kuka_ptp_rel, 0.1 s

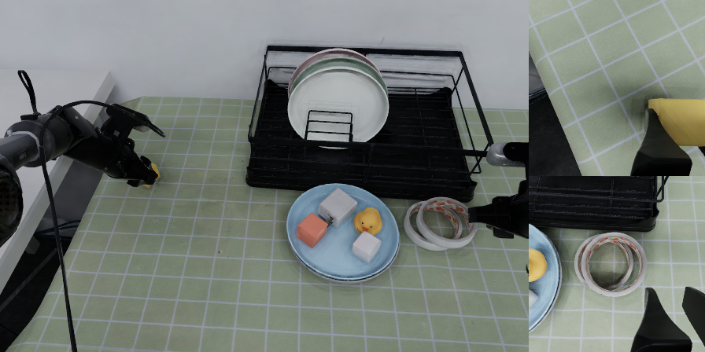R joints 4 98 -45 -23 12 28, 373 -296 102, 51 -2 -86, -6 -100 -1, 30. L joints 7 141 -104 -31 38 56, 558 279 25, 39 -26 -88, -54 -84 1, 31. Camera 21 35 615, 66 2 -75, -1 -100 -4

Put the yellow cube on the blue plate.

R: GRIP(30.5)
L: PTP_REL {A1 -2.63, A2 -2.93, A3 4.32, A4 0.35, A5 -2.35, A6 -1.50}
L: GRIP(0.0)
